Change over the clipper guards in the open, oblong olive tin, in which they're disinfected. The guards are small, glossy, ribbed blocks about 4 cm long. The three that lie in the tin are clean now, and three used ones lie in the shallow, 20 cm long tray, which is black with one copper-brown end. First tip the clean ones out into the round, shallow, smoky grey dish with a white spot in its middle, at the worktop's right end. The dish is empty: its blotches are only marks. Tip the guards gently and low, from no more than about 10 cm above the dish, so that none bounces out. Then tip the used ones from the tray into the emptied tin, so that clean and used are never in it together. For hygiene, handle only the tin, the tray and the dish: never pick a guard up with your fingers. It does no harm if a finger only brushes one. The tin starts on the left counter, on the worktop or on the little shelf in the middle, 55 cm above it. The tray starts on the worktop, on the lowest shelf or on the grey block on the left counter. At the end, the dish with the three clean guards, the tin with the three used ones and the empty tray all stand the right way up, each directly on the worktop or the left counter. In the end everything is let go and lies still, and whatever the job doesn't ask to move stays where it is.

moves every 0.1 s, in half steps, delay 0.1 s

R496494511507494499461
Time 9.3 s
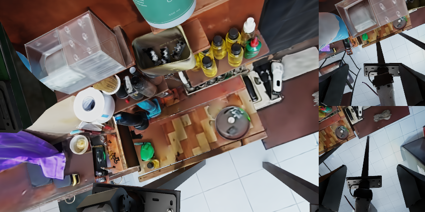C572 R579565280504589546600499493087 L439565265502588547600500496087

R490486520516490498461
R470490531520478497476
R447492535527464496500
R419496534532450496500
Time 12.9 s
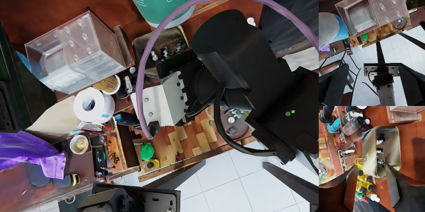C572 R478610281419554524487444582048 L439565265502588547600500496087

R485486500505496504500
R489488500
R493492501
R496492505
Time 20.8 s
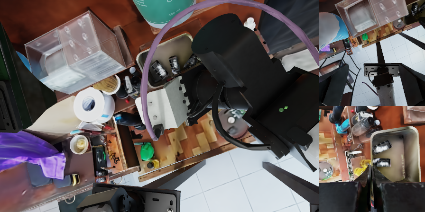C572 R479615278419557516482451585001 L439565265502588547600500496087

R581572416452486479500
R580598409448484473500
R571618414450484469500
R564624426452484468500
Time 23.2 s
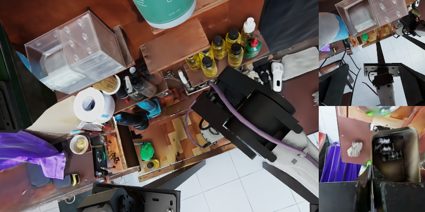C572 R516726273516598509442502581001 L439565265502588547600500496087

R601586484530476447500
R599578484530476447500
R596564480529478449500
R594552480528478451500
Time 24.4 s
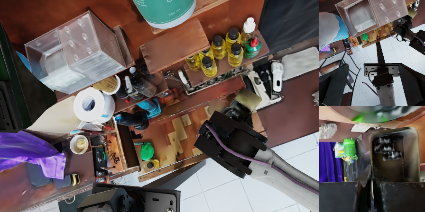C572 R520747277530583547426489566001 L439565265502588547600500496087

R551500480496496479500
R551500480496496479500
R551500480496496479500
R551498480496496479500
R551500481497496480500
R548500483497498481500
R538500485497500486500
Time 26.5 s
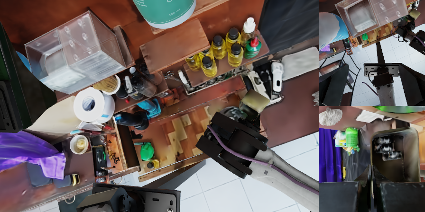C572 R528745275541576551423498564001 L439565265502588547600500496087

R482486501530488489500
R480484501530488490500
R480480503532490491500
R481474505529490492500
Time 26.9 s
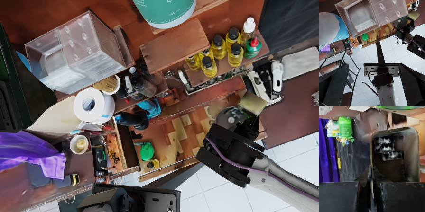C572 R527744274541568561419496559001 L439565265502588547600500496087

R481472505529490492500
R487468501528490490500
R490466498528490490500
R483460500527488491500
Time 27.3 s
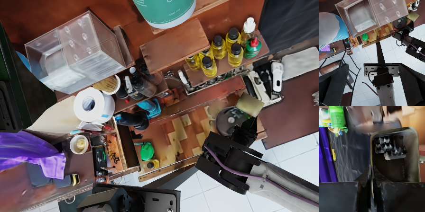C572 R525741274540559570416494554001 L439565265502588547600500496087

R475456503528486494500
R473454504526486493500
R468454504526484493500
R467456508525484491500
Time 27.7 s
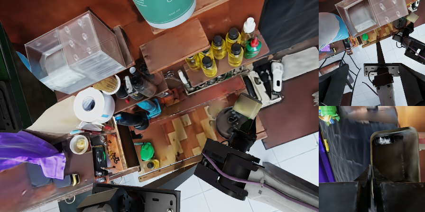C572 R524736274539548578412493548001 L439565265502588547600500496087

R464456509523482490500
R468464509520484493500
R473470504517486494500
R475482503512490498500
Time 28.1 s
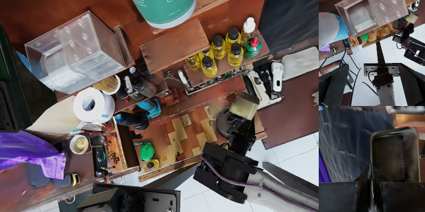C572 R522731274536538585409497541001 L439565265502588547600500496087

R475490503506494502500
R480496503505496504500
R481496503503496503500
R484496502503496503500
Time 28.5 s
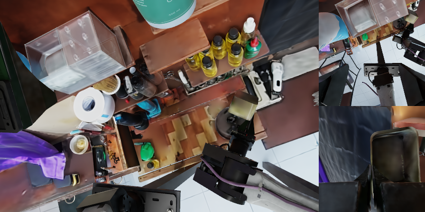C572 R522731274536537586408498539001 L439565265502588547600500496087

R484496502503496503500
R484496502504496506500
R484496502504496506500
R487496501502498505500
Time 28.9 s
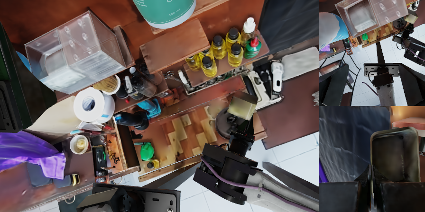C572 R521731274535536586408497538001 L439565265502588547600500496087

R491498501
R495498502
R495498502
R497498501
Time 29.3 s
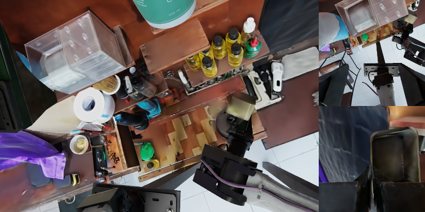C572 R520731274534536587407495538001 L439565265502588547600500496087

R497498501
R497498501
R497498501
hold
R497498501
R497498501
R497498501
hold
hold
R496498500
R496498500
R495498502
R497498501
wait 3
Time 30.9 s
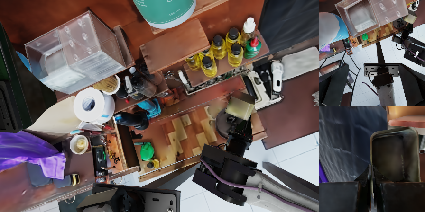C572 R519730275533536587407495538001 L439565265502588547600500496087

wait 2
R494506504496504509500
R486512507492506520500
R494512509484512528500
R505508509476518533500
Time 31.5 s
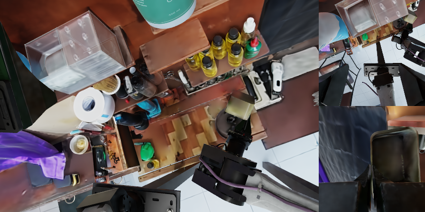C572 R519730275533538586408493538001 L439565265502588547600500496087

R514504508469526539500
R517504507467530545500
R503506499463530550500
R491508490461530553500
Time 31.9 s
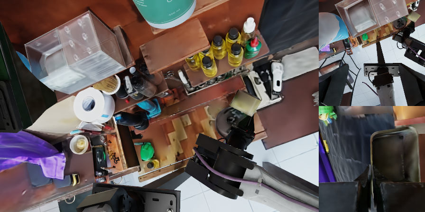C572 R522727275537554576415487550001 L439565265502588547600500496087

R474514479458528556500
R462520472458526556500
R445526461455524558500
R435532452454522557500
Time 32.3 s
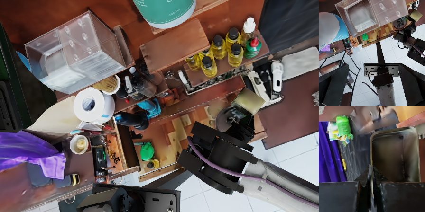C572 R519725272531576558427480565001 L439565265502588547600500496087

R423534445453518559500
R413536442451516558500
R398538444452514561500
R382538446453512563500
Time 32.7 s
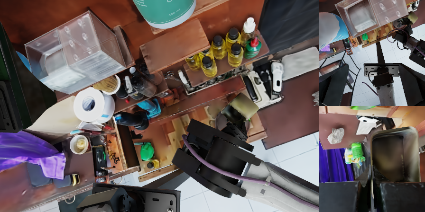C572 R511728266518589541437479575001 L439565265502588547600500496087

R388546440452512561500
R395554434448510559500
R383552438449510562500
R374548443451508564500
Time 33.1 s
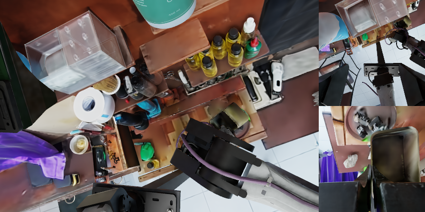C572 R501732259500598521447483583001 L439565265502588547600500496087

R372546444451508564500
R381548442449506563500
R390550435447504563500
R396548430446502560500
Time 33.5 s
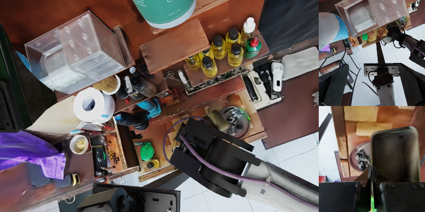C572 R481737253472596502457486589001 L439565265502588547600500496087

R398544431448500561500
R395538434450500560500
R401534436455498558500
R406532439459498553500
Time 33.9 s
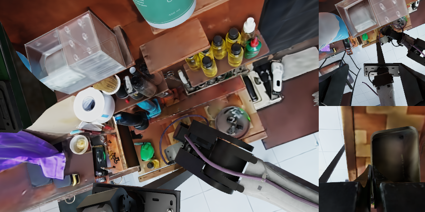C572 R468744246452587486463495593001 L439565265502588547600500496087

R421530438467494545500
R434528433472490538500
R454530436478486528500
R470536445482486523500
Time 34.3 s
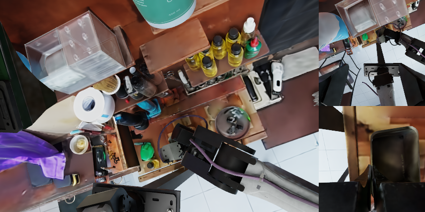C572 R460748242442579479465499594001 L439565265502588547600500496087

R481534462486490518500
R490534472489492517500
R501526481493496512500
R510522487495498507500
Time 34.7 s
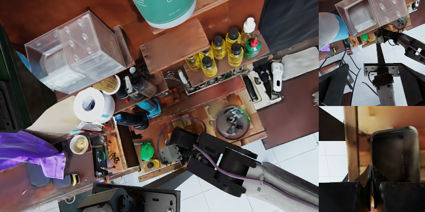C572 R457752240439576478465499594001 L439565265502588547600500496087

R508514486495498507500
R508514486497496507500
R506512485495494507500
R505512483494494509500
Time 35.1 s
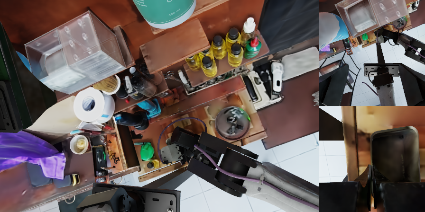C572 R457753241439577479466499594001 L439565265502588547600500496087

R505512483494494509500
R505512483494494509500
R502510484494494509500
R496502488496494509500
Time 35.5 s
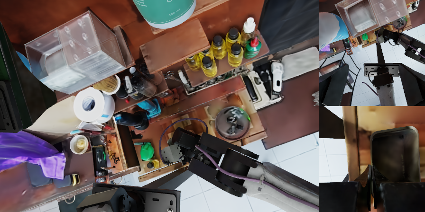C572 R458754240439576479466499594001 L439565265502588547600500496087

R497500490497496507500
R499500493498496506500
hold
hold
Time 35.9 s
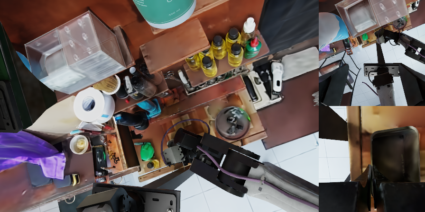C572 R458755238437574476464500593001 L439565265502588547600500496087

R497498503
R497498503
R497498503
R497498503
R499498504
R499498504
R497498503
hold
hold
R499498504
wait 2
R497498501500500500540
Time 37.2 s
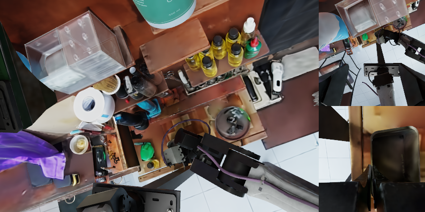C572 R458755238437574475464500593001 L439565265502588547600500496087

R497498501500500500540
R497498501500500500529
hold
hold
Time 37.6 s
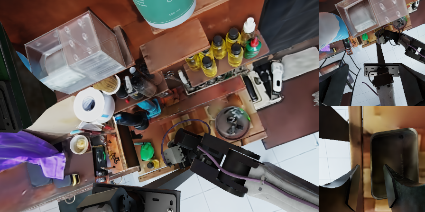C572 R458755238437574475464500593041 L439565265502588547600500496087

hold
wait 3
R469474496494500515500 L478492478503478510460
R441450491488498530500 L457484457504456517460
R418424489484496541500 L440478446510440523460
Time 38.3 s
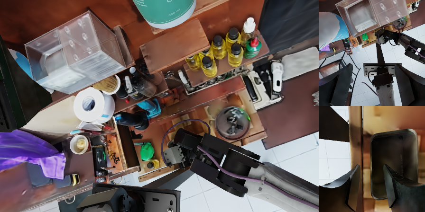C572 R457754238436572475463500593041 L438564264499588547600501499061

R405404490481494546500 L431474442516434526484
R407388495484492545500 L426484442514430525490
R409374500487490544500 L424492448513428522500
R457378528487496533500 L421500455511428522500
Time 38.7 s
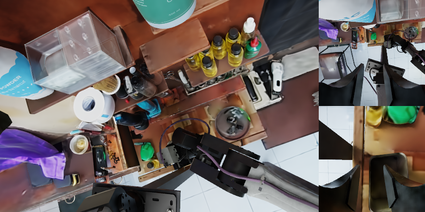C572 R449746235426558468461501592041 L430561255476584549595511528033

R506388554484502524500 L419502459513428522500
R567420585483512515500 L421506460512428524500
R602450599482518512500 L422508458512426524500
R622468594484518513500 L425514457512426524500
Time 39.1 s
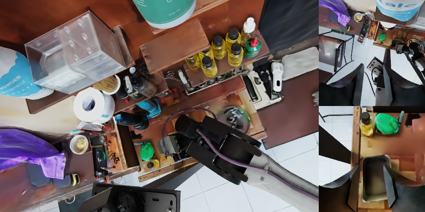C572 R452734244419549467464505593041 L420564248454580538579518558033

R627474581484518513500 L425520457512424524500
R627474570485518516500 L427530456512426524500
R629474565487520516500 L429536457512426524500
R634476554484522517500 L430546455511426522500
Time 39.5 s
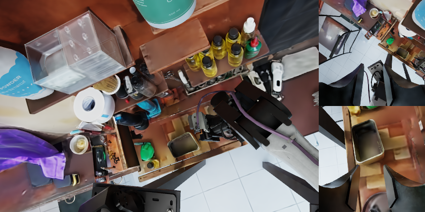C572 R478733261413544477483516597041 L410572240437576517550523584033

R643480542483526517500 L432552455511426522500
R641476539482528519500 L432564454507426520500
R641474535484532519500 L435574452505428519500
R638472527482534519500 L437578449507426520500
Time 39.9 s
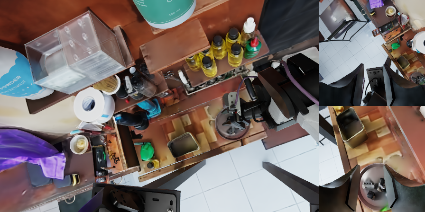C572 R502730275407535496503520598041 L402585232433574492517525595033

R633472519479536520500 L437580447507424520500
R620472513482534519500 L435586452505424519500
R608472511484532519500 L434592456505424519500
R588474505485528516500 L432606464502424516500
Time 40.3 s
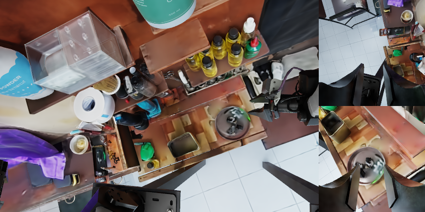C572 R524728283406529518525524594041 L395601224439573469482525595033

R572476503488524514500 L435612468500424515500
R538478491488512513500 L430612476499426514500
R512480486489502511500 L426612479496428516500
R493484480490496509500 L432618477493432512500
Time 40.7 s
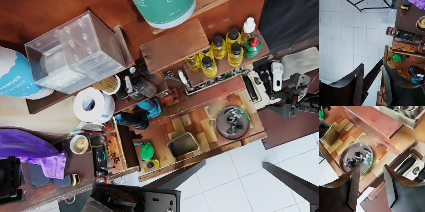C572 R534727286408526529536526590041 L389619221455574449454530584033

R490484481491496507500 L434620476491434512500
R491484484491496507500 L433620480493436512500
R491486484491496507500 L436624483491438512500
R493488486493498506500 L450630480489442506500
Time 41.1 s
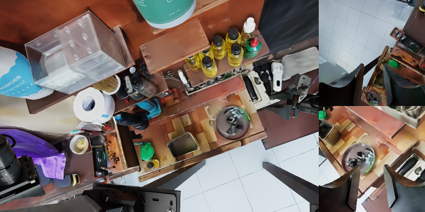C572 R534726284407525528535529589041 L380645218480572434429536561033

R495490491494498504500 L462634476487444501500
R496494494 L469636475487446499500
R496498499 L474634474487448499500
L486634475489450496500
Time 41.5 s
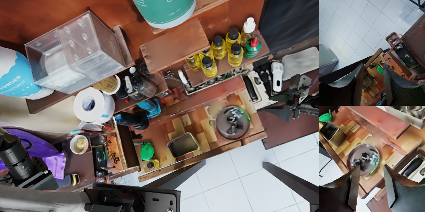C572 R534725283407524527533531589041 L372666217496570429417537541033

L501632475488452491500
R496502499 L514634475487452488500
L522636477486452486500
L529634481486454488500
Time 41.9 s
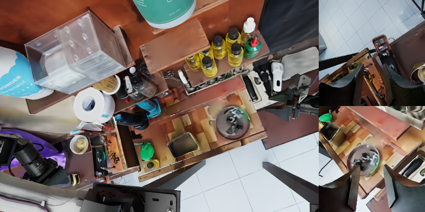C572 R533725283406524526533532589041 L363694216511569429407533518033

R501504498 L536630484487458488500
R501504498 L543614494487464488500
R501504498 L547600502490470487500
R501504498 L550580505490476487500
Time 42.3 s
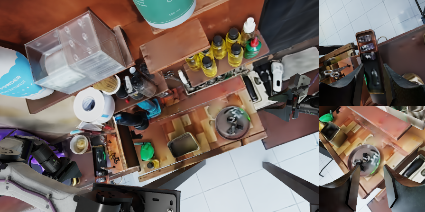C572 R533725283406524526533532589041 L360715217519570431404528502033

R501504498 L553566506492480488500
R501504498 L555550503490486487500
R501504498 L555540503491490486500
R499506497 L555520496490496483500
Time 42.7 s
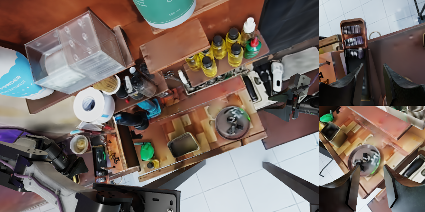C572 R533725283406524526533532589041 L358729220520572434402521492033

R499506497 L557504486488498480500
R497506497 L559492481489498478500
R499506493 L556492479490500477500
R497508492 L556492479490500477500
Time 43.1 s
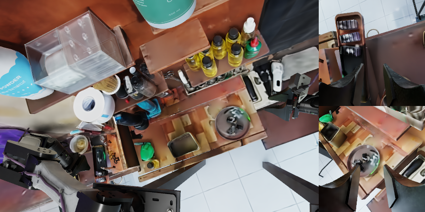C572 R533725283406524526533532589041 L358731221520572434402519491033

R497508490 L550490483491500479500
R497508490 L550490483491500479500
R497508490 L551490481491500479500
R499508491 L548490483491500479500
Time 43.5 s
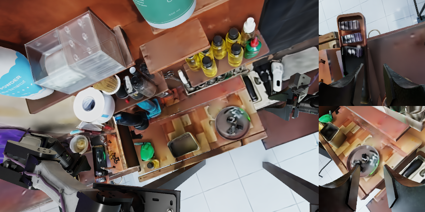C572 R533725284406523526533531589041 L359731220521572434402520491033

R499508491 L543490483492500482500
R500504494 L533492487493500486500
L523496490496500490500
L514498493496502494500
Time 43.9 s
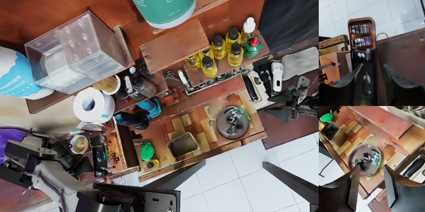C572 R533726282406524526533532589041 L364730219526568432404527490033

L506500496
hold
hold
hold
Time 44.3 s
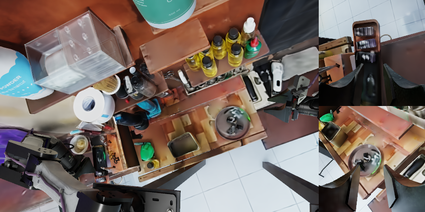C572 R533726282406524526533532589041 L365730218527567431405528490033

hold
hold
hold
L492520514510494508500
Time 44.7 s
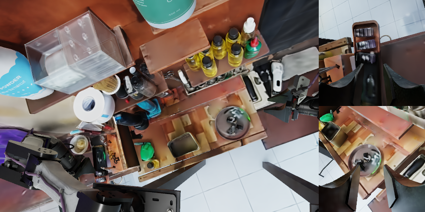C572 R533726282406524526533532589041 L365730218527567431404528490033

L485540526519486516500
L485548526524484516500
L488552525528484516500
L491548518525486512500
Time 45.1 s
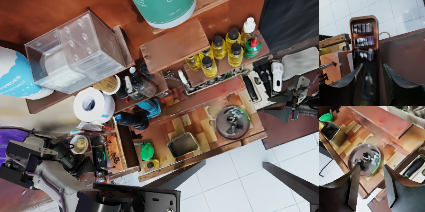C572 R533726282406524526533532589041 L365733220527570434404526489033

L488542513525486512500
L479532509521488513500
L483526506520490510500
L473512513516494509500
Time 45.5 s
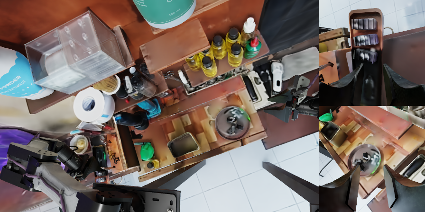C572 R533726282407524526533532589041 L367737220529574440404525485033

L471506519514498508500
L468502520512498507500
L469502518512498507500
L472502517512498507500
